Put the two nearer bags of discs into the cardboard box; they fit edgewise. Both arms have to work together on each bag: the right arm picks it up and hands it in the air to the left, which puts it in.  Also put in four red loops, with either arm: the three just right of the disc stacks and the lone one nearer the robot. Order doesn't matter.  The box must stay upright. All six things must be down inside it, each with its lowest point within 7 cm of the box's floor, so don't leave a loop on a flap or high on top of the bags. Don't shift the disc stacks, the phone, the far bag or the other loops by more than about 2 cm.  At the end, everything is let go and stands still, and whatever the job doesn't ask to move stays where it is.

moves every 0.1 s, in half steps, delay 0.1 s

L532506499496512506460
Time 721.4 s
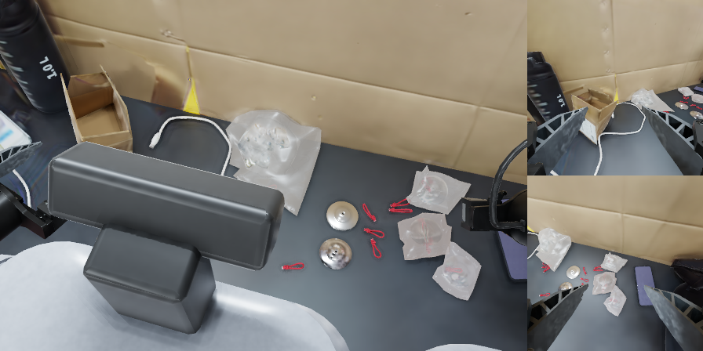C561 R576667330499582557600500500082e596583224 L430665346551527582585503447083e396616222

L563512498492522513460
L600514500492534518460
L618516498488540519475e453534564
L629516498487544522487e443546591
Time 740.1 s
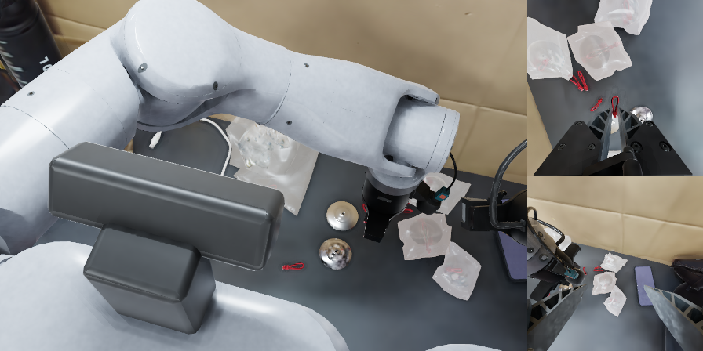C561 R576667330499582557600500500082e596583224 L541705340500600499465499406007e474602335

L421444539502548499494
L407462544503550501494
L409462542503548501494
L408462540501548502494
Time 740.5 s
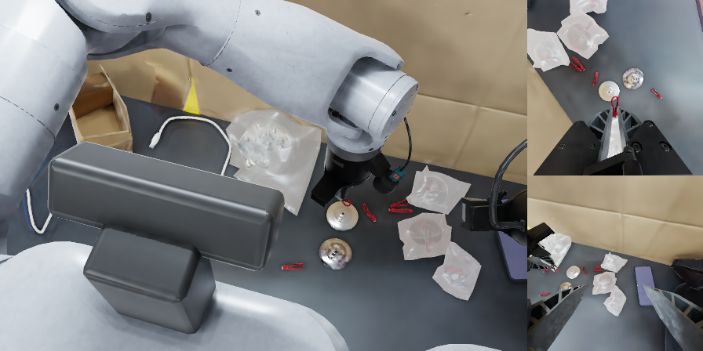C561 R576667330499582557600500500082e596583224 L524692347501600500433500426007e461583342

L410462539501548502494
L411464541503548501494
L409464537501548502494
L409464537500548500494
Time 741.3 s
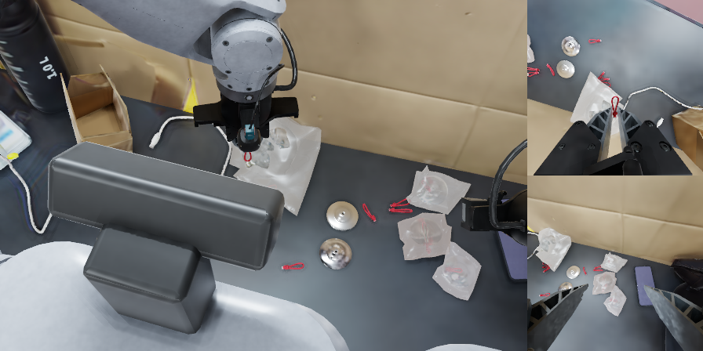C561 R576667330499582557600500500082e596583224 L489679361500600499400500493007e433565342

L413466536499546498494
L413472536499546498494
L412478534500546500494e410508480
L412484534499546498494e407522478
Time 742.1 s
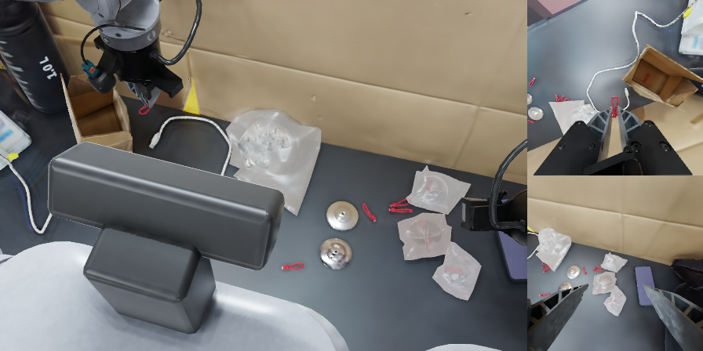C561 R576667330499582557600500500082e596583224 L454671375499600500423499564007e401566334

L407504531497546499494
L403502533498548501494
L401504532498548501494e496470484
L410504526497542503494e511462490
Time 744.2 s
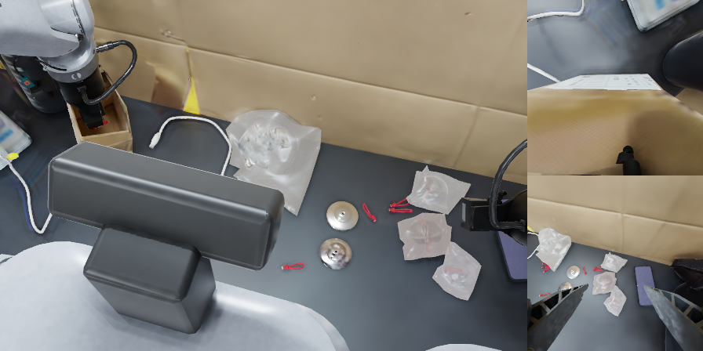C561 R576667330499582557600500500082e596583224 L428701385500600499462501592007e401579338

L503502501502498499512
L503502497499500498509
hold
hold
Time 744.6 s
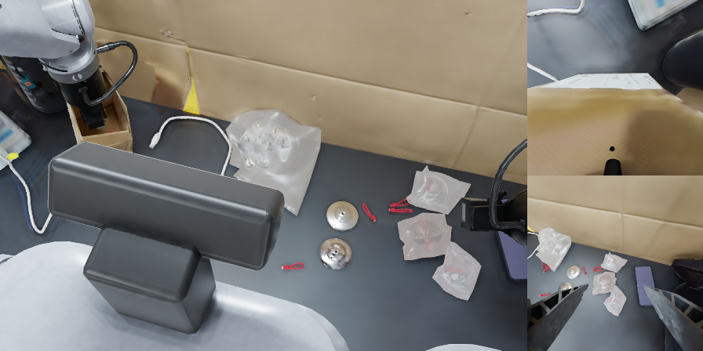C561 R576667330499582557600500500082e596583224 L428701386500600500462500592018e401579338

hold
hold
hold
hold
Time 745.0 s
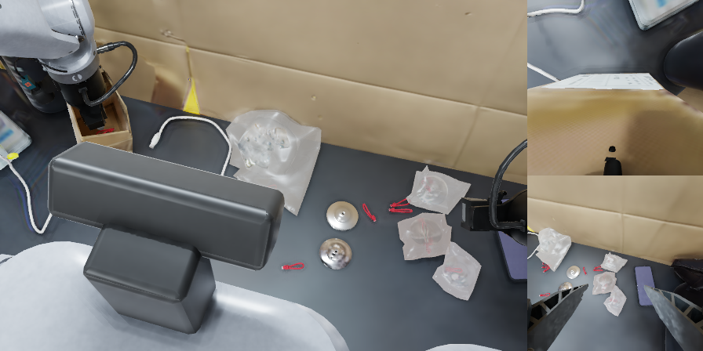C561 R576667330499582557600500500082e596583224 L428701385501600500462500592018e401579338

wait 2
L500466500
L500434500
L500396506
L499378504
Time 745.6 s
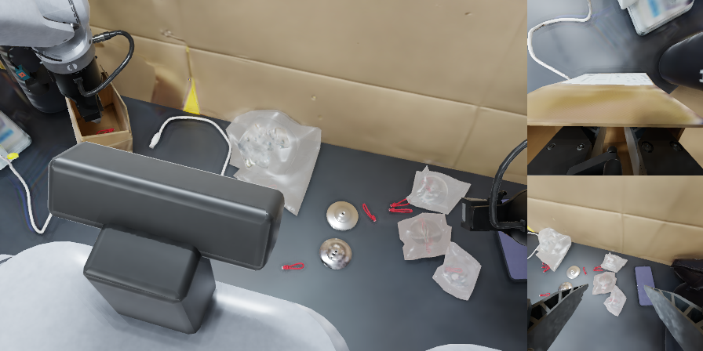C561 R576667330499582557600500500082e596583224 L428693385501600499461501592018e399574335

L532378499503484501506
L562388488503472501506
L599430475502462499500
L614470469504454499500
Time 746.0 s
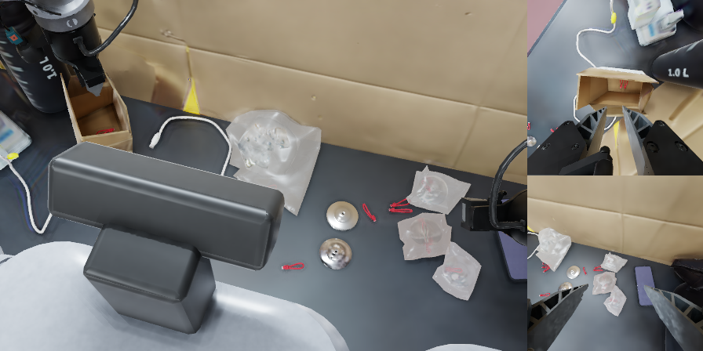C561 R576667330499582557600500500082e596583224 L436671383500600499447500585024e397564330

L622502456499452498500e579466531
L625508453499446503500e621440535
L628516454498440507500e645442537
L633524450499434509500e651462535
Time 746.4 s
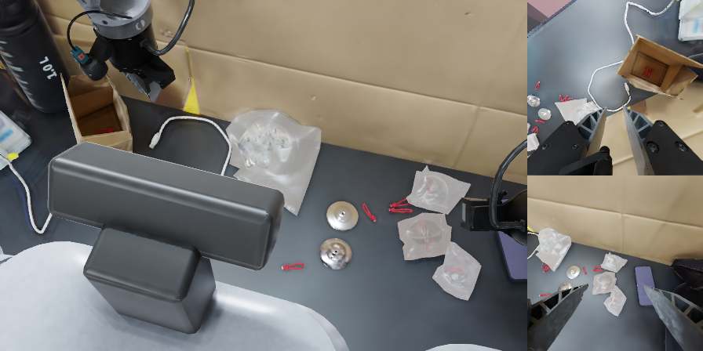C561 R576667330499582557600500500082e596583224 L458670377504600500424504565024e407561334

L636536447499432509500e648486534
L635546443497432510500e639512531
L631548446496438508500e623532528
L621546452497450503500
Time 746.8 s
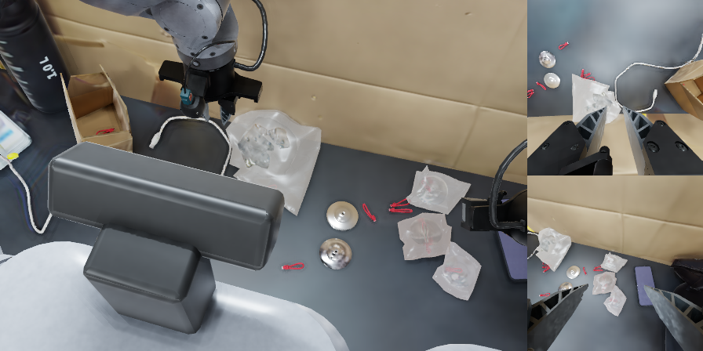C561 R576667330499582557600500500082e596583224 L480675370502600500404502528024e429558339

L613544459501452502500
L613542459501452502500
L616542456498452501500e581570507
L617542458498452501500e577580502
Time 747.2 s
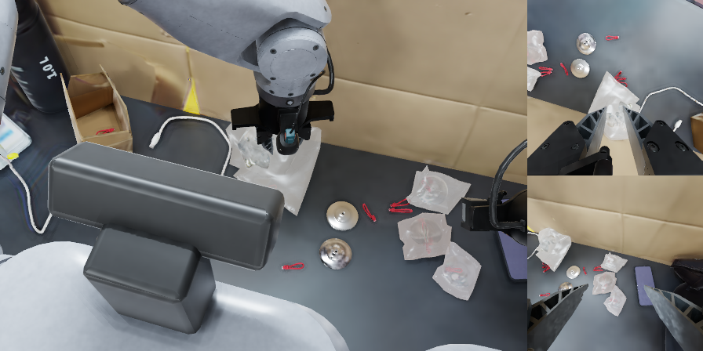C561 R576667330499582557600500500082e596583224 L507684361500600501401501484024e451569342

L617548453497450499500
L615552454497450499500
L604554458498454501500
L596554461498456501500
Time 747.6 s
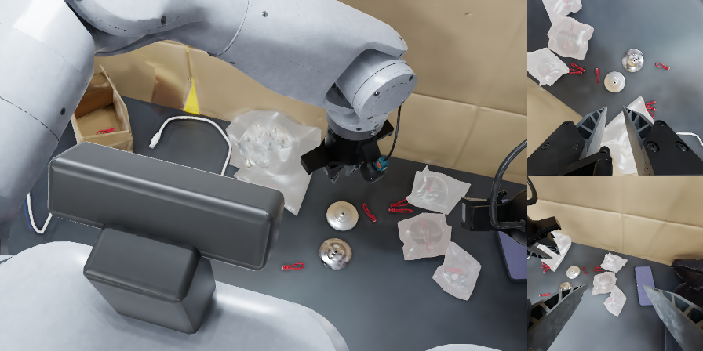C561 R576667330499582557600500500082e596583224 L530693354501600501414501449024e466585340

L578548468498464501500e559584462
L562540471498472501500e544574463
L533524480497484499500
L512508487
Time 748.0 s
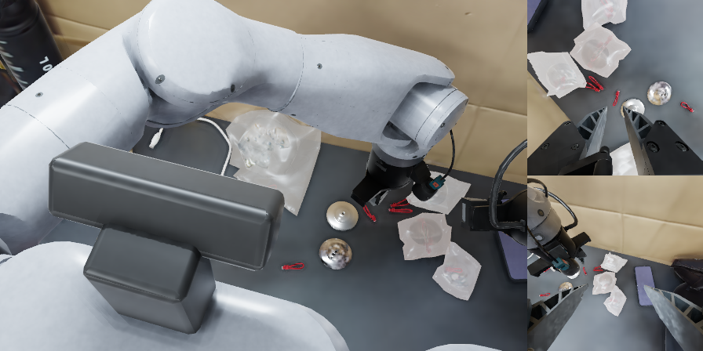C561 R576667330499582557600500500082e596583224 L543701350500600501428500430024e477599333

hold
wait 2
L499522496
L497544492500504500500
L497554491
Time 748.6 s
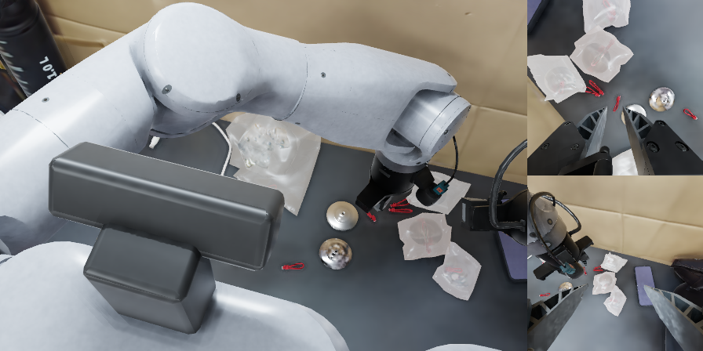C561 R576667330499582557600500500082e596583224 L544704348501600500429501429024e479602331

L497552492
L499538496
L499526496
L499514498e497524492
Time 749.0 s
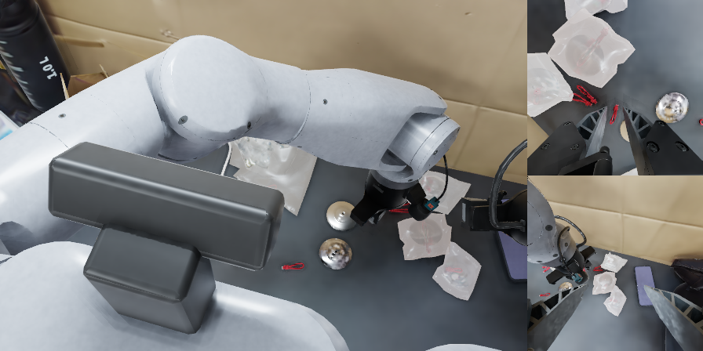C561 R576667330499582557600500500082e596583224 L544713347501600500429500430024e480608329

L499510498e496522495
L502504493
L498504494
L498504494499500503476
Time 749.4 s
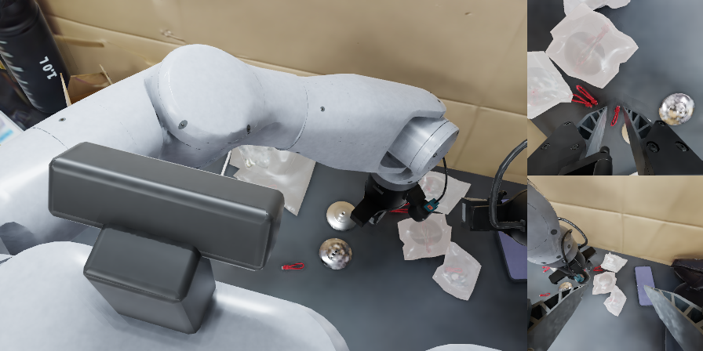C561 R576667330499582557600500500082e596583224 L544714348501600500429501430024e480611328

L498504494499500503476
L498504494500502500489
L498504494500502500494
L498504494498500501494
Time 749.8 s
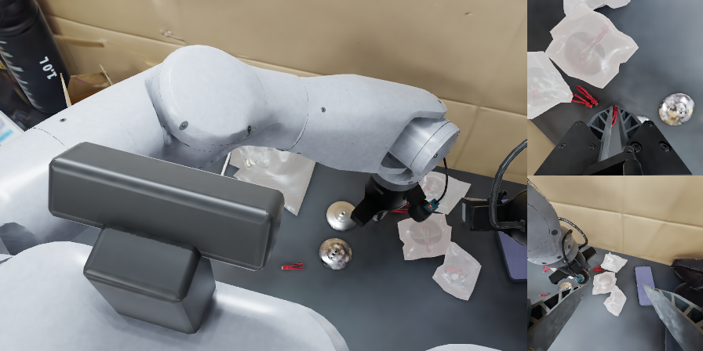C561 R576667330499582557600500500082e596583224 L544714348500600501429501430007e480611328

L499504496498500501494
L499504496
L498504494
L498504494
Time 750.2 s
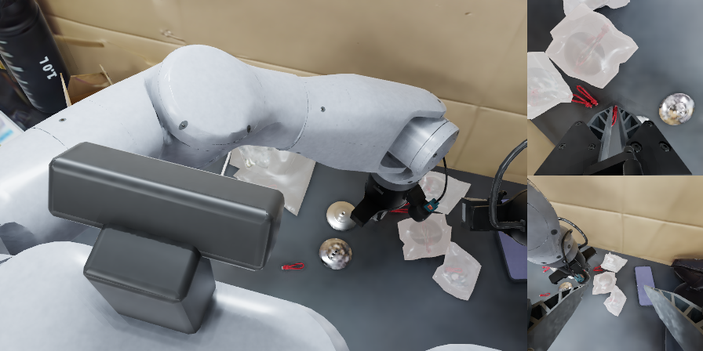C561 R576667330499582557600500500082e596583224 L544714348501600500428501430007e479610329

L499504496
L499504496
L498504494
L498504494
L499504496
L497470497
L494438496
L474404516502514499494
L450394527502528499494
L417412541503540501494e407422561
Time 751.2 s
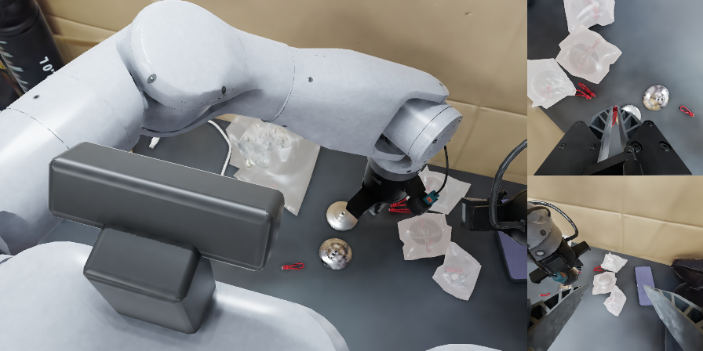C561 R576667330499582557600500500082e596583224 L542705346500600499426500433007e475603334

L398434547502548499494e396436553
L388448543500550500494
L385448548503552501494
L385452546503552501494
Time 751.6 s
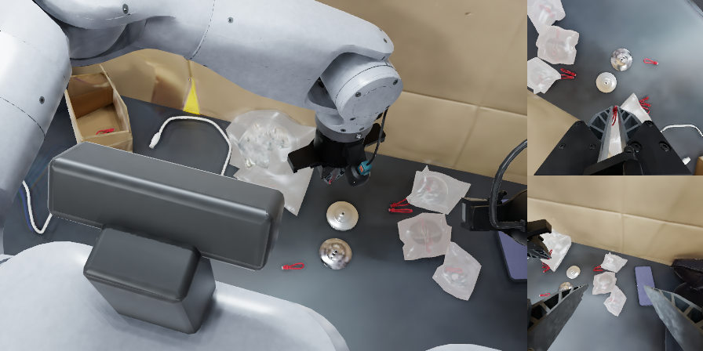C561 R576667330499582557600500500082e596583224 L523691353500600499407500462007e456589344

L384452548502550499494e388456509
L385452548502550499494e386464501
L387452545500548500494
L387452545503548501494
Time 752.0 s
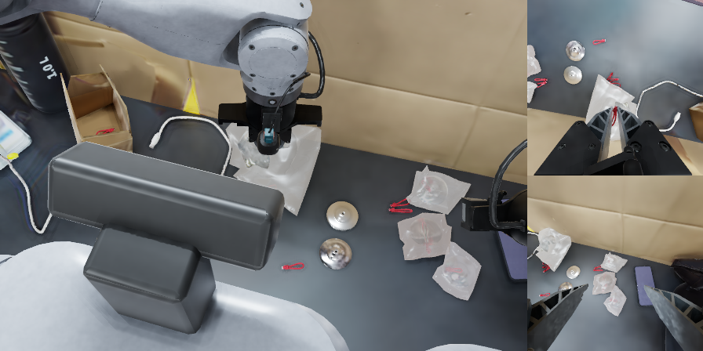C561 R576667330499582557600500500082e596583224 L497681362500600499400500507007e432578346

L385454548503548501494
L385462546502550499494e389498470
L383468547502550499494e387516464
L386478543499548498494
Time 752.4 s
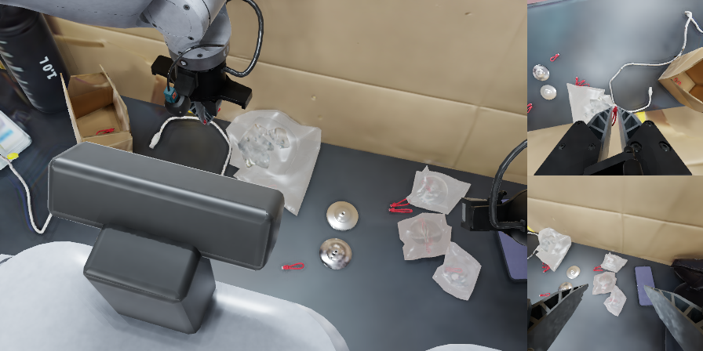C561 R576667330499582557600500500082e596583224 L474673370499600500411499545007e412574341

L386484543499546498494
L383492542499546498494
L363490550501554504494e477428459
L348494551502560506494e471448460
